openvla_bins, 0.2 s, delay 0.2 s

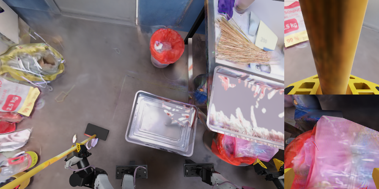R 681 363 727, -2 -70 72, 100 1 4, 94. L -386 300 774, -54 -77 34, 83 -55 6, 22. Camera 1170, 5 -22 -97

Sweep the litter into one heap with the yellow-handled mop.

128 128 128 128 128 128 255 130 114 113 128 128 126 0
